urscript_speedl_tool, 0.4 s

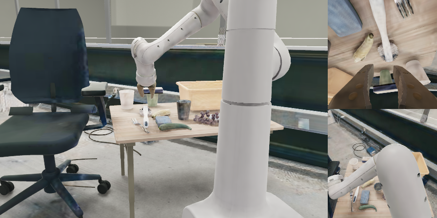R -80 278 1296, 1 83 55, -99 -7 12, 50. Camera 406, 0 26 97, 100 0 0

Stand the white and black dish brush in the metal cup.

speedl(in_tool([0.035, 0.014, 0.040, -0.06, -0.04, -0.26]), a=5)
rq_move(170)
